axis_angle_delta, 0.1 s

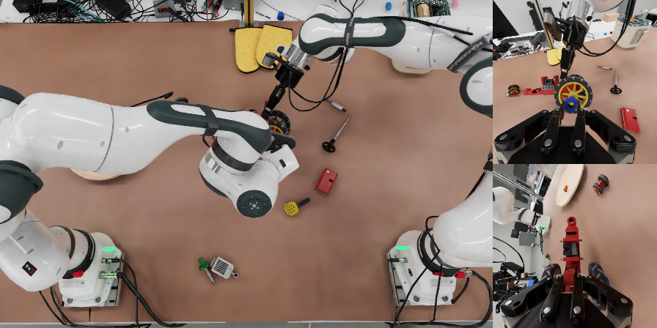R 434 -41 158, -57 50 -66, 68 -17 -71, 17. L 296 -43 205, 69 -15 -71, -27 -96 -7, 28. Camera -84 15 1045, 36 1 -93, -1 -100 -1

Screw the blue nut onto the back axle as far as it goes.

right position: 0.0 0.0 0.0; gripper: 0.0
left position: -0.1 -0.2 0.0; rotation: -0.71 0.60 -0.37 0.4; gripper: 0.0
